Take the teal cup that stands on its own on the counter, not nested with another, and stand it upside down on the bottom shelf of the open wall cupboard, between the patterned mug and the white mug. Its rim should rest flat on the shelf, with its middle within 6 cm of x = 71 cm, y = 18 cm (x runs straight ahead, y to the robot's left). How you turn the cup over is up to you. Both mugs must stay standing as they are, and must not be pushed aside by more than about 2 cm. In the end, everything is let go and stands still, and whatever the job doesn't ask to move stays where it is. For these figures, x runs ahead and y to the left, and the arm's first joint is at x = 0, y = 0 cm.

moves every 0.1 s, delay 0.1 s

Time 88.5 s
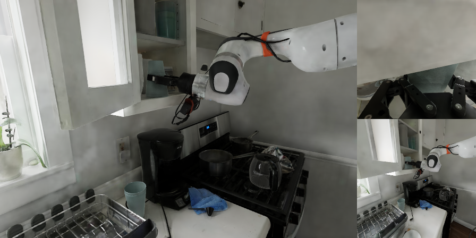C513 R469498442409482536464500407072e612498348

R496501502
R497501500
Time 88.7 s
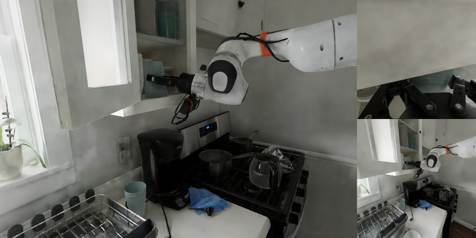C513 R468498443409482536463500407072e611498349

hold
hold
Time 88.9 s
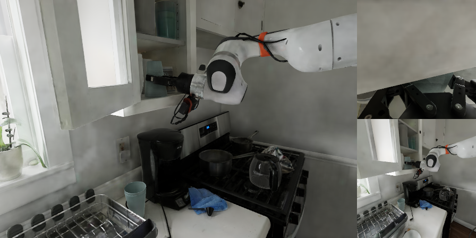C513 R467498443409482536463500407072e611499349

R501501499
R502501499
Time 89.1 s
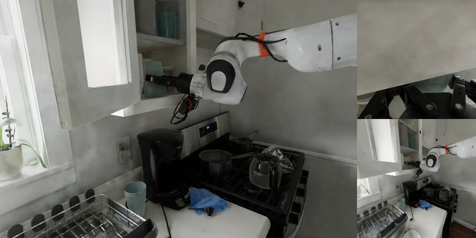C513 R467498443408482536463500407072e611499349

R502501499
R502501499
R502501499
R502501499
R502501499
R502501499500500500515
R502501499500500500515
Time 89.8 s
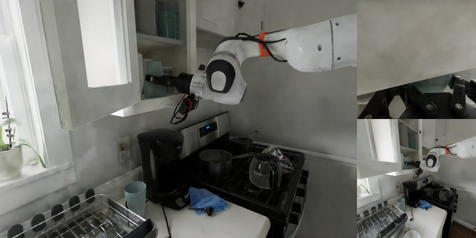C513 R467498443408482536463500407072e611499349

R502501499500500500515
R502501499500500500511
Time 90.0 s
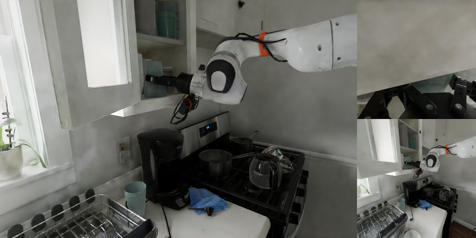C513 R467498443409482536463500407086e611499349

hold
hold
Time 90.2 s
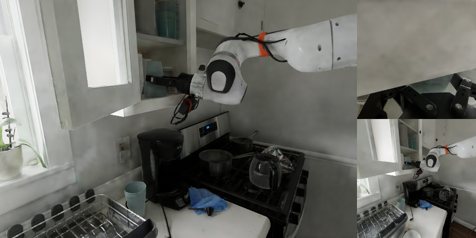C513 R467499443409482536463500407088e611499349

R501499499
R501499499
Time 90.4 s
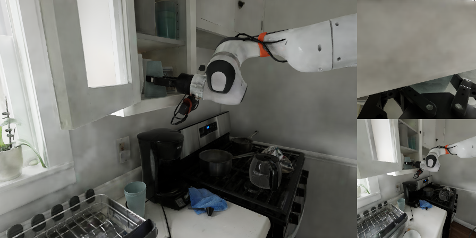C513 R467499443409482536463500407088e611499349

hold
hold
hold
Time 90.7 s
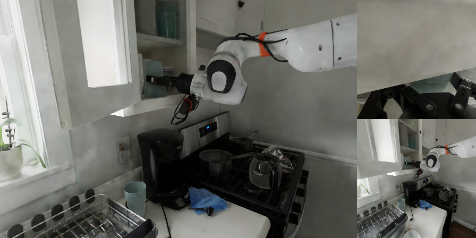C513 R468499443409482536463500407088e611498349

hold
R505498498
R511497495
R526495489
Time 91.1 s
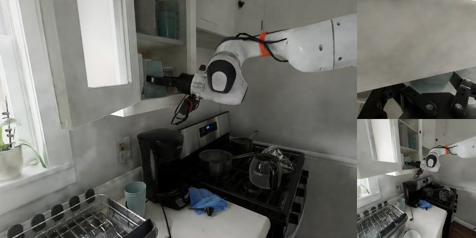C513 R468499443409483537463501407088e612498348

R538493483
R552492476
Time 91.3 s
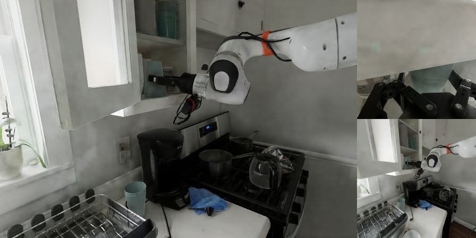C513 R472498442409482537462500408088e614498344

R560493471
R560494468
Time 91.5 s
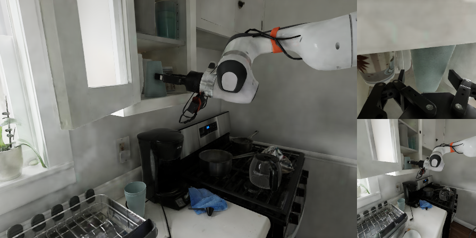C513 R480496440409482538461500408088e617497337

R557497468
R543500472
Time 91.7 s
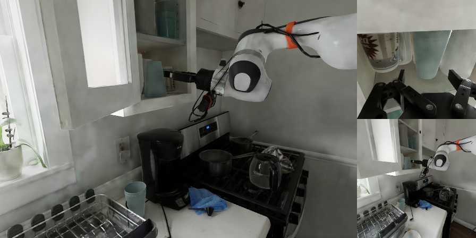C513 R489494437410482538461500408088e622497329

R530502478
R515504484500497499500
